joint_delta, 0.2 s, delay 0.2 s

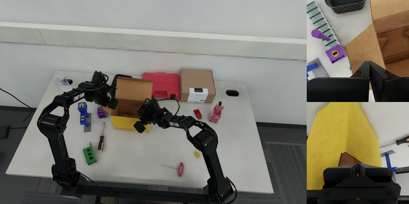R joints 43 128 75 7 -12 -12, 373 60 187, 36 61 -70, -86 51 0, 0. L joints -8 114 75 -33 3 8, 424 268 222, 32 -10 -94, -28 -96 1, 0. Camera -138 -41 1136, 55 3 -84, 9 -100 2

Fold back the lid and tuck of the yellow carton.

R499503505488497498500 L495489517473495496500
